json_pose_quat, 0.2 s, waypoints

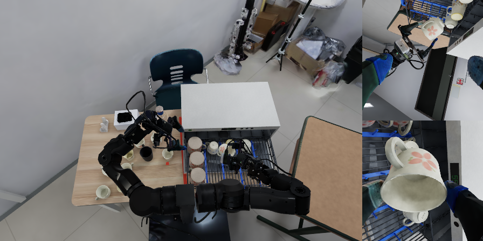R 244 -223 265, 64 34 -69, 76 -15 64, 66. L 260 -5 408, -15 -67 -72, 98 2 -22, 90. Camera -129 16 1263, 50 -2 -87, -7 -100 -2
{"right": {"position": [0.244, -0.223, 0.265], "rotation": [0.114, 0.657, 0.643, 0.378], "gripper": 0.066}, "left": {"position": [0.260, -0.005, 0.408], "rotation": [0.184, 0.621, 0.691, -0.322], "gripper": 0.090}}

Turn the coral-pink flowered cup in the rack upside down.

{"right": {"position": [0.254, -0.175, 0.290], "rotation": [0.113, 0.516, 0.717, 0.455], "gripper": 0.025}, "left": {"position": [0.260, -0.005, 0.409], "rotation": [0.184, 0.620, 0.691, -0.323], "gripper": 0.091}}
